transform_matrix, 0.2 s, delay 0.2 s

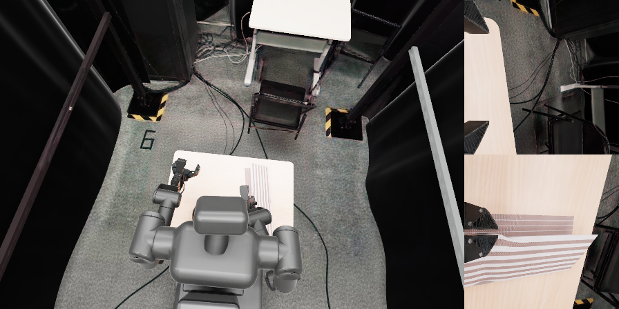R 319 -143 97, 53 -13 -84, 10 -97 22, 9. L 485 240 157, 81 -11 -58, -15 -99 -2, 108. Camera -38 -38 1548, 39 2 -92, 10 -99 2
right matrix: 0.840 0.102 0.533 0.319 0.203 -0.970 -0.133 -0.143 0.504 0.220 -0.835 0.097; gripper: 0.009
left matrix: 0.570 -0.148 0.808 0.485 -0.101 -0.989 -0.110 0.240 0.816 -0.019 -0.578 0.157; gripper: 0.108

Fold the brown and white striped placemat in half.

right matrix: 0.831 0.113 0.544 0.322 0.235 -0.959 -0.160 -0.117 0.504 0.261 -0.824 0.061; gripper: 0.000
